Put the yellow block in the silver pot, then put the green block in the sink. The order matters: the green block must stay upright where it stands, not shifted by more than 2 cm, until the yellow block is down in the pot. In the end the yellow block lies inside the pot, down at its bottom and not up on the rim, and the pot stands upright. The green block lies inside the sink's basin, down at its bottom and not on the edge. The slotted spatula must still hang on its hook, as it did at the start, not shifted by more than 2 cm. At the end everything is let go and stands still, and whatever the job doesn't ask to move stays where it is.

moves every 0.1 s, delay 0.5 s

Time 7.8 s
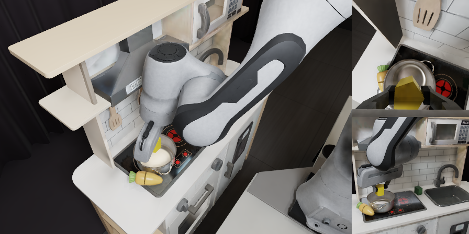C546 R482639359483599504528501596037e585523341

R500513500501501501490
R500510501
R500509500
R500508500
R500507500
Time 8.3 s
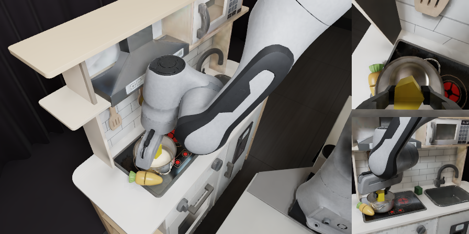C546 R483646358484599504528501596037e580525344

R500505500
R500505501
R500506501
R500504500500500500514
R500502500500500500513
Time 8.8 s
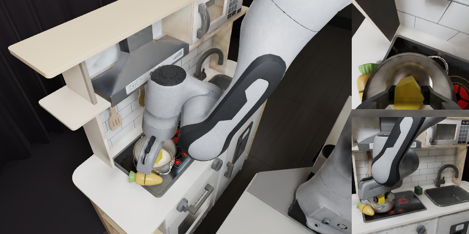C546 R483652358483599505529500596037e576526345

R499499500500500500513
hold
hold
hold
R500486501
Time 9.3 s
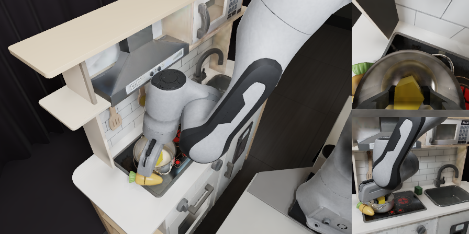C546 R483654358484599505529500596041e574527346

R500471501
R504467508
R509476516
R514493527501502501500
R516500530501503503500
R517503530502504504500
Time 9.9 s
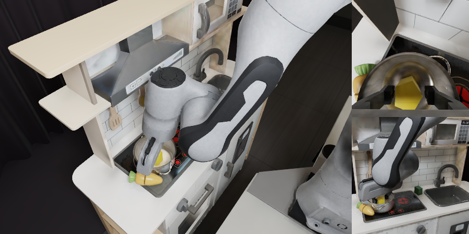C546 R482651359483598505529500596049e576526345

R516502530502506505500
R515501530503507505500
R516502530503507505500
R516502530503507505500
R515502531503508506500
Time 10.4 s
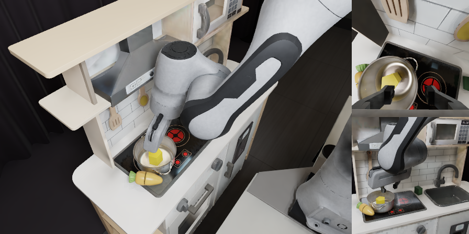C546 R488643370481598507533500594049e585523344

R516502530503508506500
R516502530503507505500
R514502527503506504500
R507502517502503503500
R506503513501502502500
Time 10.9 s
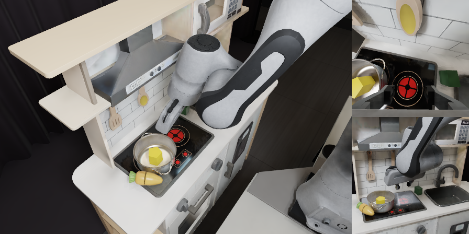C546 R496643387474596514546499589049e588523346

R506502513
R508501515501501501500
R505501511501501502500
R504502507
R504502508500501501500
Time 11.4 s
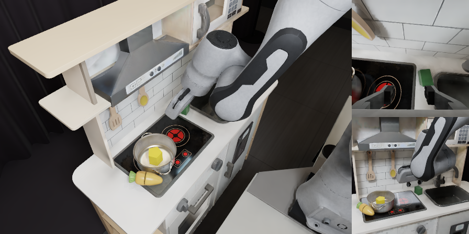C546 R502644400469593521555499583049e588523349

R503501507
R502501506501501501500
R502501507
R503502506
R501501503
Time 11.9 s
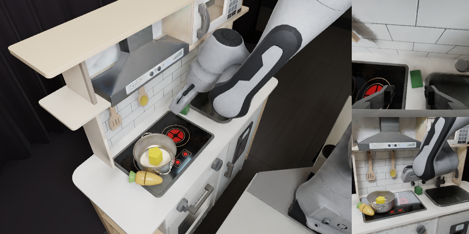C546 R505644405468592523557500582049e588523350

hold
hold
hold
hold
R497510502
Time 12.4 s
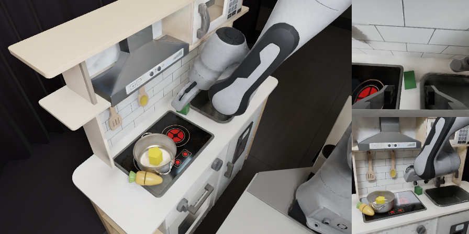C546 R507645409467591524558500581049e588523351

R494517504500499500500
R493520505
R495514505
R497509503500499500500
R497508502
R497507502
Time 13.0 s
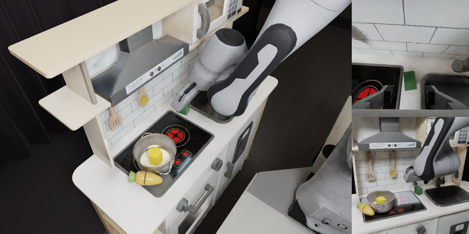C546 R506647409467591524558500581049e586524353

R498506502500499501500
R498506501
R499506502
R497506502
R498502501501499500460
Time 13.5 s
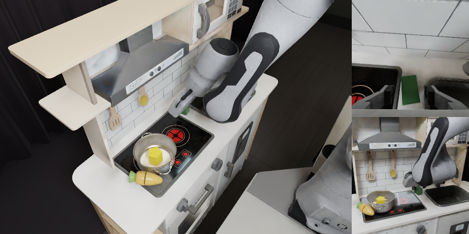C546 R504653410467592523557500582049e580527358

R500501501501500499460
R501500500500500500468
R500500499500500500475
R501499500500500500475
R500499499500500500475
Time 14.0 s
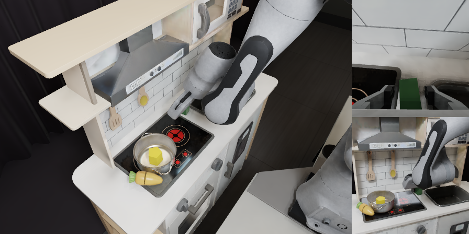C546 R503657411466591523556501583041e577529361

hold
hold
hold
hold
hold
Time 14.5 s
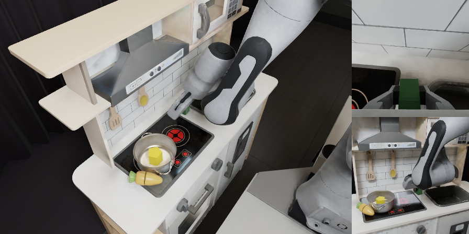C546 R503657411466591523556500583026e576529361

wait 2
R506489504
R511478507
R522478513500502499490
R526488514499504498490
R526498514498506498490
R526498516498507498490
R526498515498508498490
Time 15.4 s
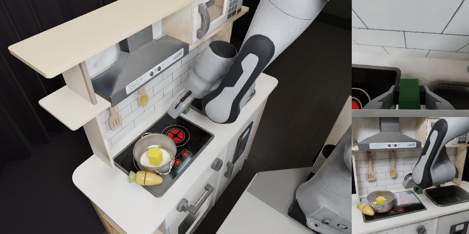C546 R504654412466591523556500583026e579528360

R527500515498508498490
R527502515498508498490
R527502517498508498490
R526506516498508498490
R525510515498507499490
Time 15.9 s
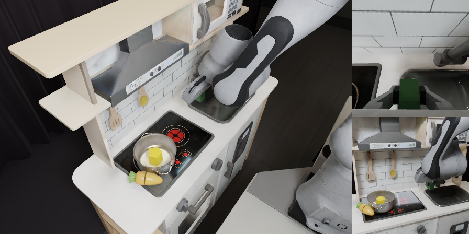C546 R518649421472593524565500576026e589524358

R520521512499505499490
R515528510500504499490
R509529507
R504515505
R501511504
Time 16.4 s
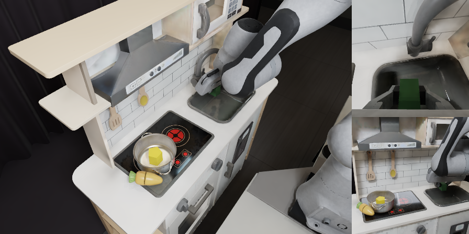C546 R531650428478595524575500566026e592524357

R499513502
R499517501
R499514502
R500509502
R500508502
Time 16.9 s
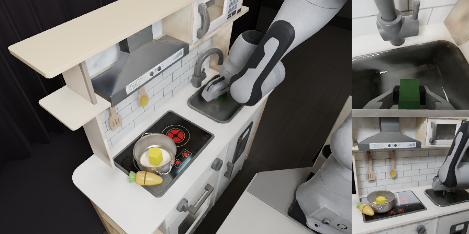C546 R539661433481595524579500561026e588528368

R499508501
R499507502
R499506502
R499507502
R500505501500501500517
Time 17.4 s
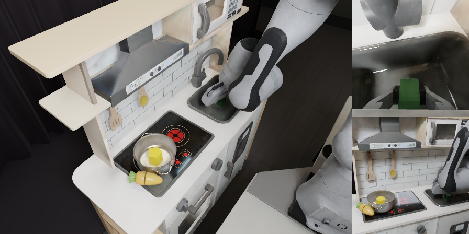C546 R539667433481595524579500561026e584531372

R500503501500501500517
R499500501500500500516
hold
hold
hold
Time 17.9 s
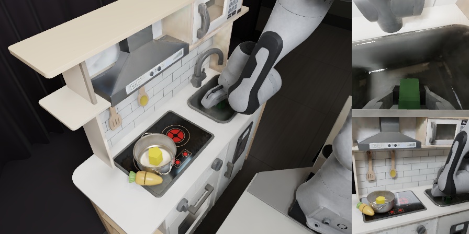C546 R539670433481595524579500561026e582533375

hold
hold
R503481498499500499537
R506462495498500499537
R511449492495500496522
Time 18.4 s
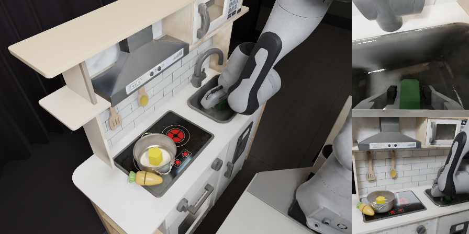C546 R539671433481595524579500561041e583533374

R514453489491500493500
R512457488489500492500
R511454487489500493500
R509474492494500496500
R503494498
R499508500
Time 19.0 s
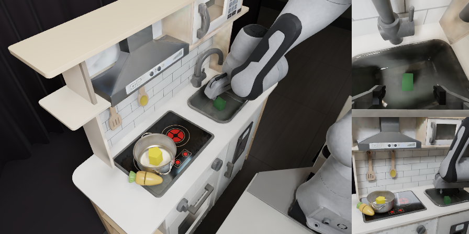C546 R542656431486597519579499561079e592525362

R500503501
R500498501
hold
hold
hold
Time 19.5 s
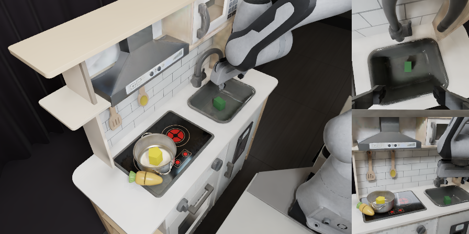C546 R546642427494599508579500561078e597521344

hold
hold
hold
hold
hold
